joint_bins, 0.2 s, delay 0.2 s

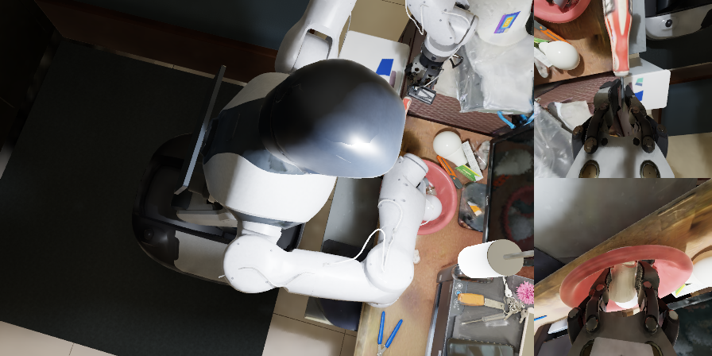R joints 6 -97 -28 -79 -57 -46 35, 364 126 48, 17 16 -97, 41 89 22, 42. L joints 99 42 -77 -110 58 -49 18, 307 376 209, -4 -25 -97, -99 17 0, 6. Camera 51 -291 1393, -7 24 -97, 97 26 0

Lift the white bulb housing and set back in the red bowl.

142 125 121 125 138 134 122 0 128 128 128 128 128 128 128 0
